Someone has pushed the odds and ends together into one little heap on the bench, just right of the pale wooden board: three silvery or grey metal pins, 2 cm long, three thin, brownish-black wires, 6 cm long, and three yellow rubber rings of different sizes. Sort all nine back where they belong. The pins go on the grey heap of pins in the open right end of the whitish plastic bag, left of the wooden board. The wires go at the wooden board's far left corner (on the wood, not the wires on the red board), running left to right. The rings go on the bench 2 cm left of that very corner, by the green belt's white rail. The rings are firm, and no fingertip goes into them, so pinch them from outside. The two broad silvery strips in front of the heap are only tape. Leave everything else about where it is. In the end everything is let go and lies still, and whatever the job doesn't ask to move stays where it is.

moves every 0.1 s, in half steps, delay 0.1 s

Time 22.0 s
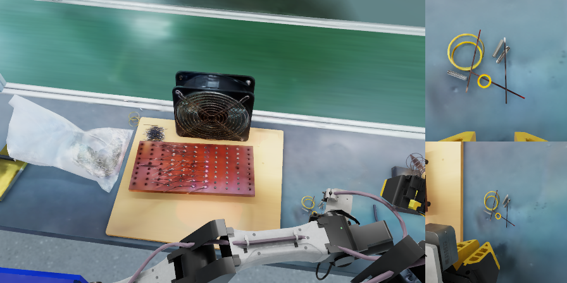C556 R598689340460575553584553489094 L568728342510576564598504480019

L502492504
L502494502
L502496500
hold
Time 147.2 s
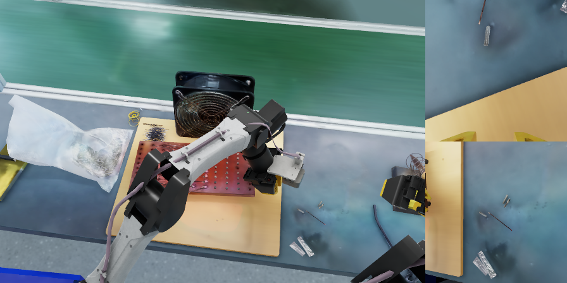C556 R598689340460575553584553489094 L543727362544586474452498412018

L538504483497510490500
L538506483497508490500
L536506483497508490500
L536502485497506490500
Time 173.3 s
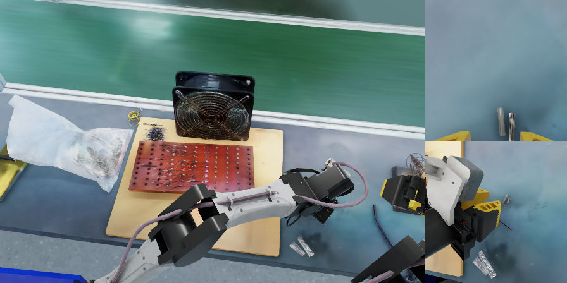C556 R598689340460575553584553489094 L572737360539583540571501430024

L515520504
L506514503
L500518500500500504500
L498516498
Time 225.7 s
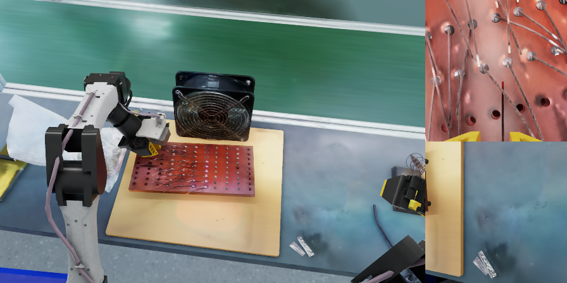C556 R598689340460575553584553489094 L465728392553584486470503405014

L499530490492500501500
L499524490492500501500
L499520490
L499514494
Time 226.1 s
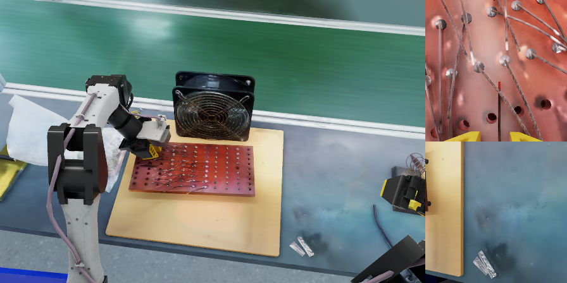C556 R598689340460575553584553489094 L465730392553583484470501405014

L497516494
L497516494
L497514494
L497514492
L497514494
L497514494
L497514492
L497514492
L497514492
L495514493
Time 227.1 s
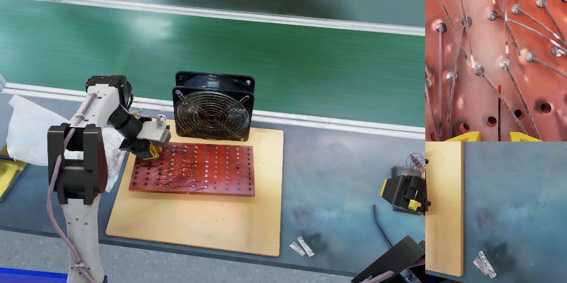C556 R598689340460575553584553489094 L465730391554582484471501404014

L495514493
L495514493
L495514493497500504487
L493514493497500504487
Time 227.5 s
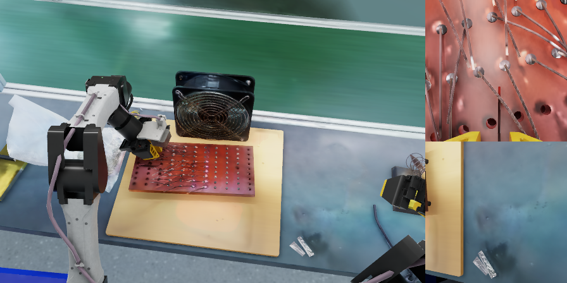C556 R598689340460575553584553489094 L466730392556582485471502404002

L491514491497500506500
L491512493497500506500
L491512491497500506500
L491512491497502508500
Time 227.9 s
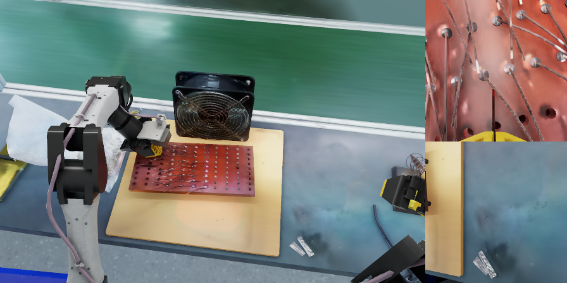C556 R598689340460575553584553489094 L466730392557581485471502404000

L491504493499502508500
L489494495503502508500
L478492499503498508500
L468492502503494508500
L466474504507494509500
L466456506513494508500
L465434508521494509500
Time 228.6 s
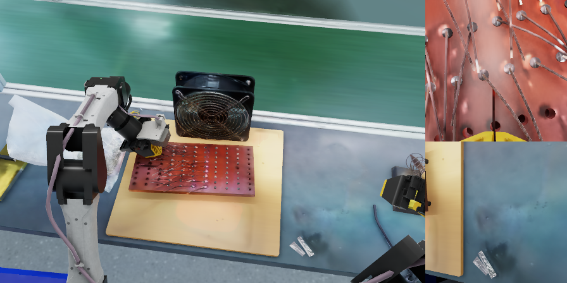C556 R598689340460575553584553489094 L466730391557581485472502404000

L465410514527494509500
L472412518527496507500
L484418520525496503500
L490430517522496501500
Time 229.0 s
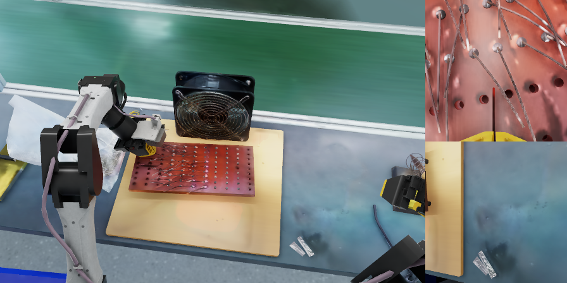C556 R598689340460575553584553489094 L462727391553584488473504404000

L492434517520496500500
L492434517520496498500
L494434517520496498500
L494440515518498498500
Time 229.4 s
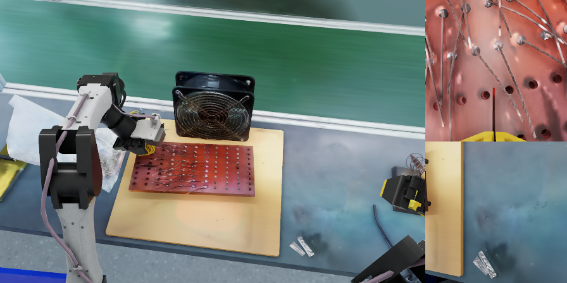C556 R598689340460575553584553489094 L461725392553584491473506404000

L497454512514498498500
L501474510508498499500
L500488504
L502496504
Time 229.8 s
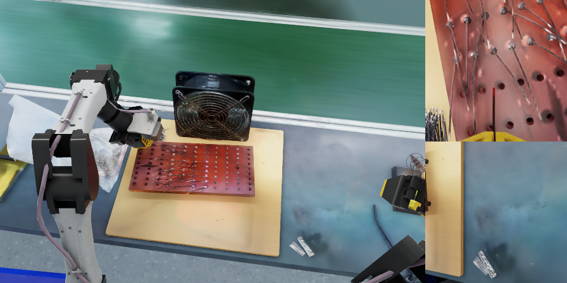C556 R598689340460575553584553489094 L461720393553585496473512404000

hold
hold
hold
L500508518503498496500
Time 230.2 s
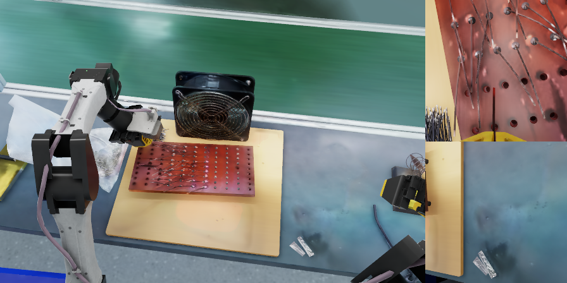C556 R598689340460575553584553489094 L461719393553585497474513404000

L498512536507498495500
L498524563513496490500
L498540579515494488500
L497558577511494489500
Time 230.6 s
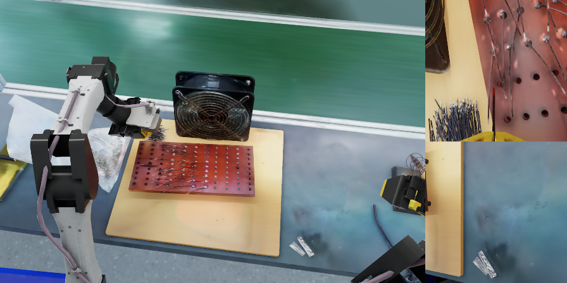C556 R598689340460575553584553489094 L460717403556583507476524406000

L499560575509494489500
L499554577510494487500
L498552581510492487500
L500546550503494490500
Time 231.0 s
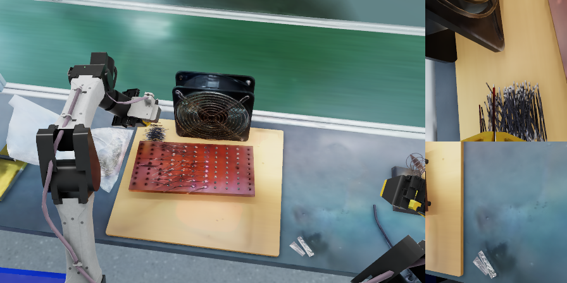C556 R598689340460575553584553489094 L459722417559578518481536409000

L501554542503494490500
L503556540505496489500
L502556532501496492500
L500566514489498493500
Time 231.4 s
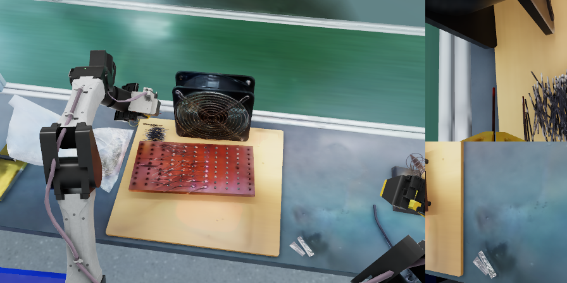C556 R598689340460575553584553488094 L459726424562575525485542411000

L501566506485498496500
L500566504485500496500
L502560498486500498500
L501556496488500497500
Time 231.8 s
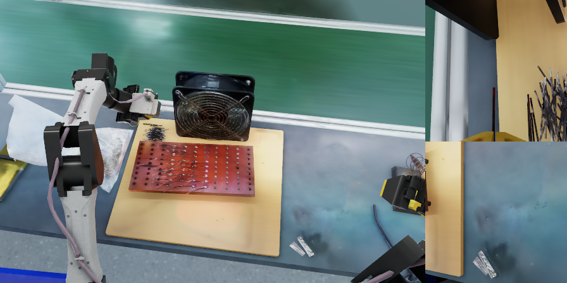C556 R598689340460575553584553489094 L459730425562575523486540409000

L501554494490500497500
L501554494488500497500
L501560492486500498500
L501564492486500498500
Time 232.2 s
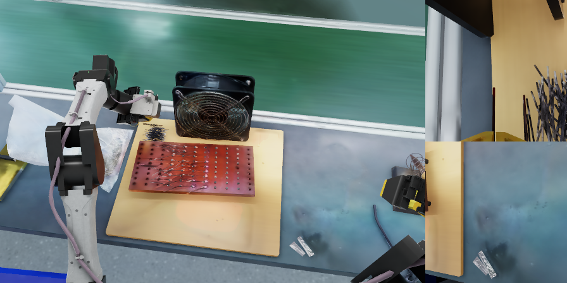C556 R598689340460575553584553488094 L459732425563575522486538409000

L501558492488500499500
L501546494490500499500
L501542494492500499500
L501540494492500499500
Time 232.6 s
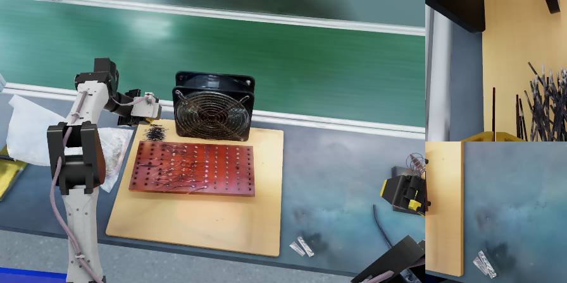C556 R598689340460575553584553488094 L459734425563575521486537408000

L501542492490500499500
L501542492490500499500
L501536494492500499500
L500522496496500499514
L500506498498500500510
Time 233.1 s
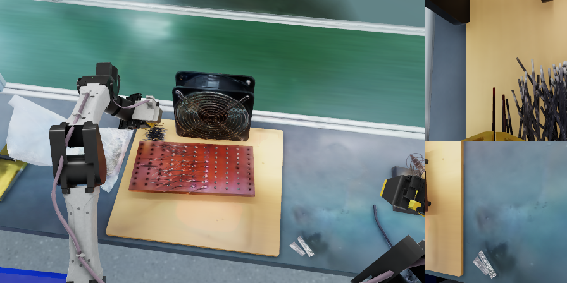C556 R598689340460575553584553489094 L459739424563576518486533407004

L500500498500500500506
hold
hold
hold
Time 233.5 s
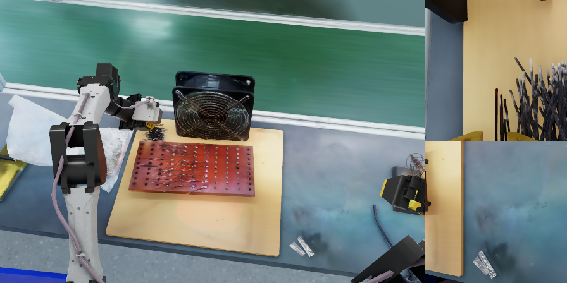C556 R598689340460575553584553489094 L459739424563576518486533407011

hold
hold
hold
hold
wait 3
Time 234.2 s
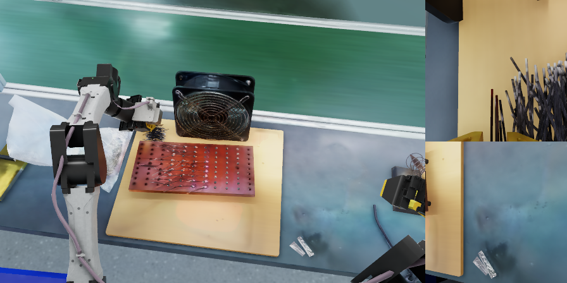C556 R598689340460575553584553488094 L459740424563576517486533407011

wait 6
L500482502504500500500
L500466504508500499500
L499432508514500500500
L497398510522500501500
L484376504527498503540
L471374493529494503540
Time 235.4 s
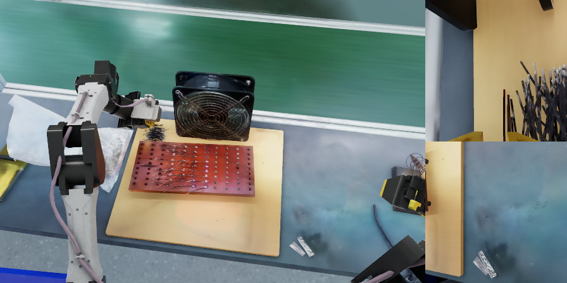C556 R598689340460575553584553488094 L459731424563574523487539409031

L458388483525492503519
L452404474520492502500
L461424477516494502500
L472438481514496502500
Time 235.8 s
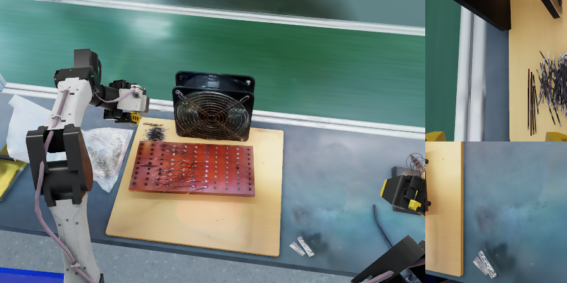C556 R598689340460575553584553488094 L451716421561572534492549413050

L489460489510500501500
L499474494508502501500
L504484498506504501500
L502484498504504501500
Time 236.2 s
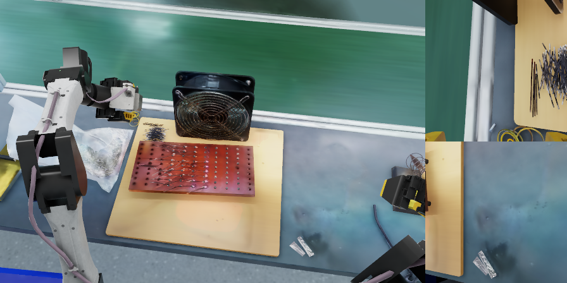C556 R598689340460575553584553488094 L449713420560571537493551414050

L502482500506504501500
L502480500506502501500
L502482500506502501500
L502484500
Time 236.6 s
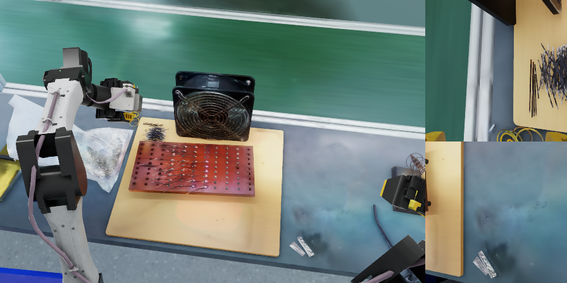C556 R598689340460575553584553488094 L449712420560571537492552415050

L502490500
hold
hold
hold
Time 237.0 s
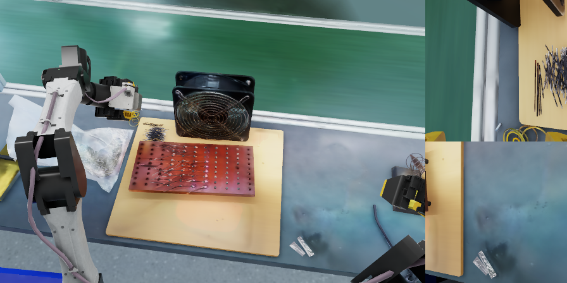C556 R598689340460575553584553488094 L449710420560570538492553416050

hold
hold
hold
hold
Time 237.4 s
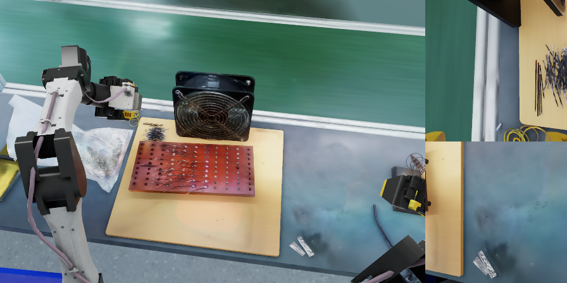C556 R598689340460575553584553488094 L449710420560570538492553416050

hold
hold
hold
hold
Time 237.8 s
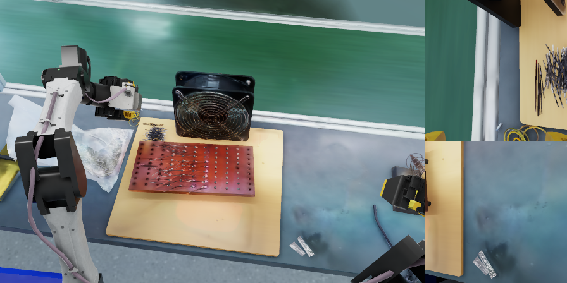C556 R598689340460575553584553488094 L449710420560570538492553416050

hold
hold
hold
hold
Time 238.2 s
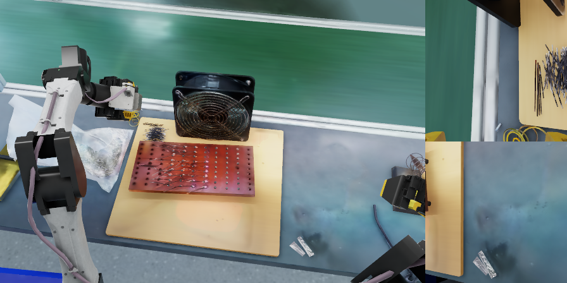C556 R598689340460575553584553488094 L449710420560570538492553416050

done
